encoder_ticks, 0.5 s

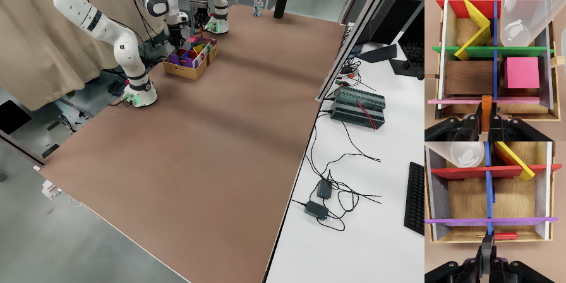R joints 42 -37 42 -162 32 129 -37, 50 -190 188, -1 2 -100, 100 9 -1, 13. L joints -56 -35 -39 -168 -43 150 28, 27 149 185, 2 -27 -96, -100 -9 1, 13. Camera 852 -1152 858, -30 50 -81, 88 48 -2
2529,1626,2525,203,2411,3517,1622,13,1410,1646,1601,132,1560,3753,2370,13

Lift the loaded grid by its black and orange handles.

2520,1696,2553,186,2420,3597,1623,0,1419,1733,1562,124,1511,3845,2402,0
